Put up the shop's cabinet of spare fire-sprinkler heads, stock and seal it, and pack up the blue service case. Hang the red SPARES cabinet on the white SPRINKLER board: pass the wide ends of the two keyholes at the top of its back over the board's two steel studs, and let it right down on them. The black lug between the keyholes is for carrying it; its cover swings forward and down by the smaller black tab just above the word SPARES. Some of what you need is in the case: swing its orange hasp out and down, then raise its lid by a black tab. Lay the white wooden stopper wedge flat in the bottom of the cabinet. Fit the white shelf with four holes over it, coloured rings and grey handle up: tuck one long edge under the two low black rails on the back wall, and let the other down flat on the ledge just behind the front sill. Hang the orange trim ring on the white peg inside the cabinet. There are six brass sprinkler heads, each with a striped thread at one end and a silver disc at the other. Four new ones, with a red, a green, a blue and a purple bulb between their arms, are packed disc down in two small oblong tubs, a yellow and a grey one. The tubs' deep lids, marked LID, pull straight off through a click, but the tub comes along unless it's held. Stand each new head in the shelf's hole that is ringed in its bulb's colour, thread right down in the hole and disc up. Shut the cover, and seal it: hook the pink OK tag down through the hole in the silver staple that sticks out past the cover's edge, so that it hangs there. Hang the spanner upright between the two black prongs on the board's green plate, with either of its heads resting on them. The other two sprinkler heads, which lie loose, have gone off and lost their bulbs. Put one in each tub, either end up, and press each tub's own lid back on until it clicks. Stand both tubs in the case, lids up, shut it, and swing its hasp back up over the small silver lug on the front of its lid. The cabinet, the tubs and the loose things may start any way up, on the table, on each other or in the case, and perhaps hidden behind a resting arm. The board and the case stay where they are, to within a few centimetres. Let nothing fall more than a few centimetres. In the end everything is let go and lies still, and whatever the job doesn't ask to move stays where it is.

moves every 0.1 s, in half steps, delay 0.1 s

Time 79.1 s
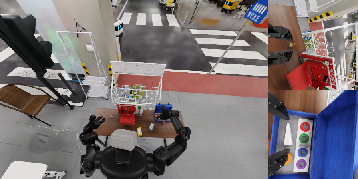C552 R590828385498597526600500505087e599730300 L416780368534557574591500458026e406777254

hold
hold
hold
R500500498500500498460
R500500500500500498460
R498500500500498500460
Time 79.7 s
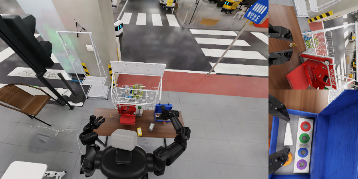C552 R590829385499597525600500505076e599731300 L416780368534557574591500458026e406777254

R498502500500498500460
R500500498500500500460
R500500498500500500460
R500480498
R502460500
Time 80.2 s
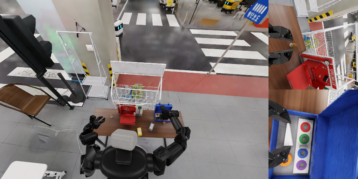C552 R589829384498597525600500506069e599730300 L416780368534557574591500458026e406777254

R503444505
R502442510
R502464508
R501484506
R500494502
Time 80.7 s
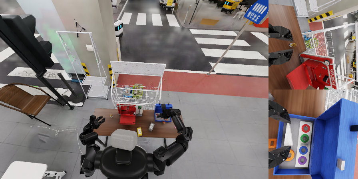C552 R590820384498597525600500506069e601727299 L416780368534557574591500458026e406777254

R501496504
R503496504
R502496502
R500496502
hold
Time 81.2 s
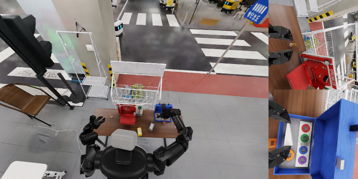C552 R590819384499597525600500506069e601727299 L416780368534557574591500458026e406777254

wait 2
R495468487
R490436471
R486406460
R481392449502500500490
R481384447
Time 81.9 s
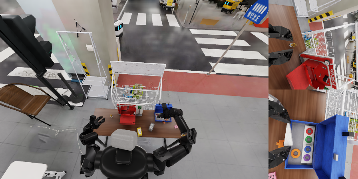C552 R587805378498597525600500505069e606722294 L416780368534557574591500458026e406777254

R483382446
R481380449504500499490
R483382448
R477386448
R469386451504500499490
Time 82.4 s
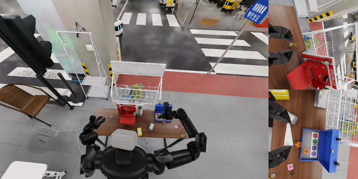C552 R582778365498596526600501504069e613712283 L416780368534557574591500458026e406777254

R437406464506502499490
R409424474506502499490
R381462486504500499490
R371484500506500499490
R362500502504500501490
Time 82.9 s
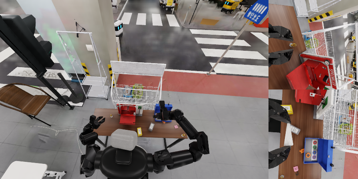C552 R565756357500595530600500501069e614706281 L416780368534557574591500458026e406777254

R362502504504500501490e465494577
R364502506504500499490e458476582
R367498508506500499490
R367498508506500499490
R366502506506502499490
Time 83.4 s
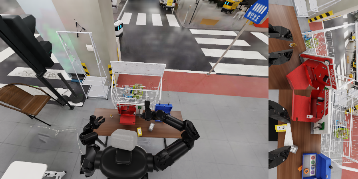C552 R531756360500594534600500498070e604705301 L416780368534557574591500458026e406777254

R367504509506502499490
R369506509506500499490
R383530527506502499490e395476573
R394552541e394488561
R430580558502502498490
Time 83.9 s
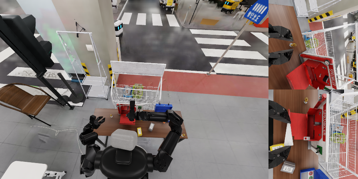C552 R495759364501592540600501496069e580699323 L416780368534557574591500458026e406777254

R457598568502504498490
R480616572
R486618570500502498490e452530516
R492614571e454530514
R494610569
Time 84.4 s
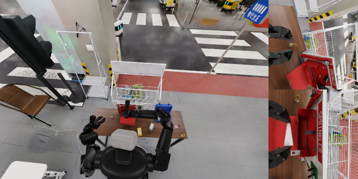C552 R485783382501591542600501495069e564706330 L416780368534557574591500458026e406777254

R495592556
R498576541
R499540523
R501516506e496518499
R500504500e504512497
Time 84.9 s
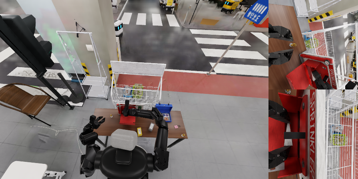C552 R484800393503591542600500494069e555712332 L416780368534557574591500458026e406777254

R500504498
R502504500
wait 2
R503514504
R504524507500502502490
R504530507
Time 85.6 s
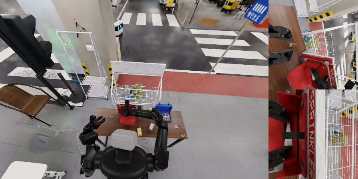C552 R484801394502591542600500494069e555714332 L416780368534557574591500458026e406777254

R501528506
R501518504
R500516500
R498516500e499522496
R498516500e499524496
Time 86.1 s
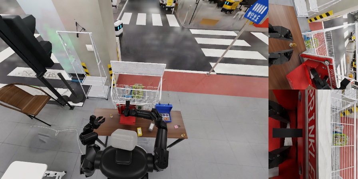C552 R485806395502591542600500494069e554717332 L416780368534557574591500458026e406777254

R498516498
R498514500
R496514501
R498508498
R500504498
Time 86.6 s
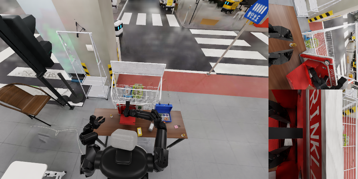C552 R484809396502591542600501493069e553720331 L416780368534557574591500458026e406777254

hold
hold
R500502498500498500514
R500502498500498500514
R500502498500500500512
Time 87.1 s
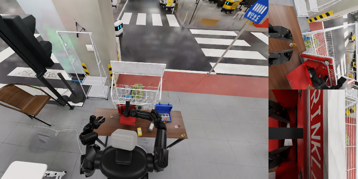C552 R484810395502591542600501494073e553720331 L416780368534557574591500458026e406777254

R500500500500500500507
hold
hold
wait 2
R498484492
R499466484
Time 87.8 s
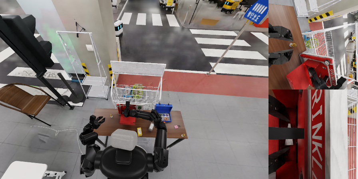C552 R484810395502591542600501494082e553720331 L416780368534557574591500458026e406777254

R497456484
R495456487
R496472493
R498488498
R500496502
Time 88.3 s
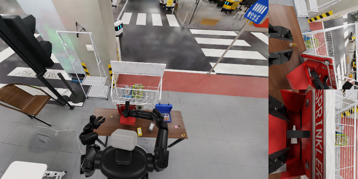C552 R484802391502591541600500494082e557717331 L416780368534557574591500458026e406777254

hold
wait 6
R520470490502500500460
R543440479504500499460
R563408470506500501460
R570394465508498500465
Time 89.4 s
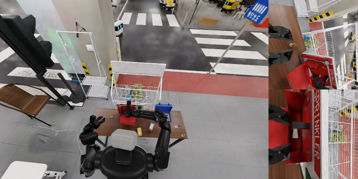C552 R490794389503590543600500493052e565714329 L416780368534557574591500458026e406777254

R574386462508498500478
R572388462508498500487
R574388462508498500495
R578388463508498500500
R596410472512498499500
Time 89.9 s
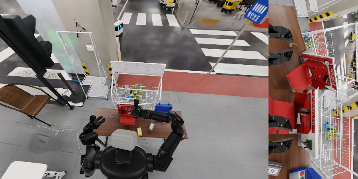C552 R510767379503588548600500494025e587702318 L416780368534557574591500458026e406777254

R614432478514500499500e591466405
R630466485512500499500e589486389
R635486492512500499500
R642502493510502500500
R640504493510500500500
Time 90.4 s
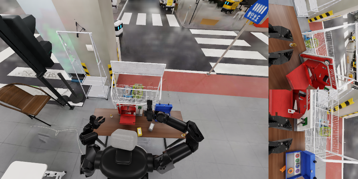C552 R540755376502582558600501495025e608698293 L416780368534557574591500458026e406777254

R633532501510500498500
R626558508510502498500
R600598510504502499500
R583618515502502500500
R571632516500502500500
